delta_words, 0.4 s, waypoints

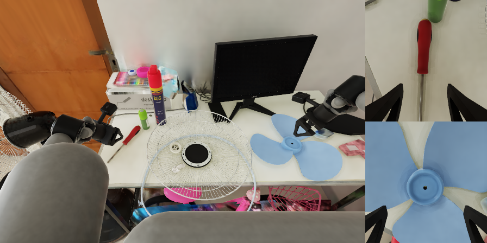R 446 520 457, -13 97 20, 83 0 56, 89. L -280 544 461, 26 82 52, 90 0 -45, 51. Base. Camera 645, -2 72 70, 100 3 0

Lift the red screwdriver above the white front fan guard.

R right 0 tipaway 0 open 1 L right 1 down 56 away 21 tipnear 1 cw 1 tipleft 1 open 2 B500500500
